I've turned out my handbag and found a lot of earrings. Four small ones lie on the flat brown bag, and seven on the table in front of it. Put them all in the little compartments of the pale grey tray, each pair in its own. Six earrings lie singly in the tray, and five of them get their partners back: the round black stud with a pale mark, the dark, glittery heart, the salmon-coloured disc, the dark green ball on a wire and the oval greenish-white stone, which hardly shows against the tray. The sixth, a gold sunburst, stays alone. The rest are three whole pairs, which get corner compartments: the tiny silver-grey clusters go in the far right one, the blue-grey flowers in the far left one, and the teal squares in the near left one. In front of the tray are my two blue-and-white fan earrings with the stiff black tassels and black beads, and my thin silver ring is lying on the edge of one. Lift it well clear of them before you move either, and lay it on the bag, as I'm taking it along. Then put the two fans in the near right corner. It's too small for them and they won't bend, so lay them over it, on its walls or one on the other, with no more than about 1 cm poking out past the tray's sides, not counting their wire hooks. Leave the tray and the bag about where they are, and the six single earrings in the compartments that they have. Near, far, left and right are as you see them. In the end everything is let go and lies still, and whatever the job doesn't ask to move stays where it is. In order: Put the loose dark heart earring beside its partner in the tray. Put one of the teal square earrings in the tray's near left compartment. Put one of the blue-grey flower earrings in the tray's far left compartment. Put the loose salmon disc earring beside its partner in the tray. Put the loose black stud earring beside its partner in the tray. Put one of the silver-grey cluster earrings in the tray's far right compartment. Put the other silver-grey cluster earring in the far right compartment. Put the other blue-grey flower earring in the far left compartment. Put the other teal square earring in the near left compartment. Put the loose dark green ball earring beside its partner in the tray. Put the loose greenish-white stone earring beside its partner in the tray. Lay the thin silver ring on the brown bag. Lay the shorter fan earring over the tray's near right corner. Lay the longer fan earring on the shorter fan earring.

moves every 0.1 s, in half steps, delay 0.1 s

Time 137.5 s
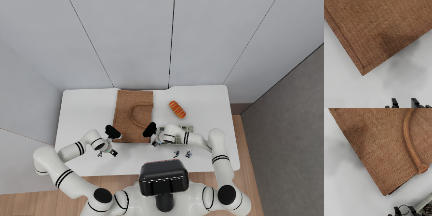C569 R484809315474596512556506582018e555720293 L424802295500600500580500440027e389689269

R453498510
R457502509501500504490
R454506513503498505490e461486500
R450502514503498507490e459484501
R458500513
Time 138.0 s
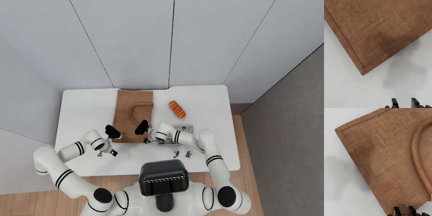C569 R473810318470594513556507583018e546719292 L424802295500600500580500440027e389689269

R467502511501500504490
R479500502
R488506499
R490512500e488492499
R490512500e488492499
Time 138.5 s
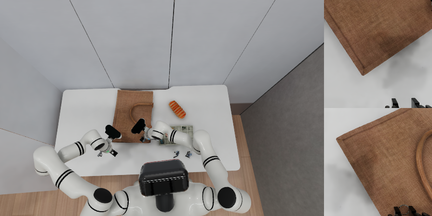C569 R468812320468594513555507583018e541718291 L424802295500600500580500440027e389689269

R491510502
R492512500
R490512498500500502490
R492508500
R494502499500500502514
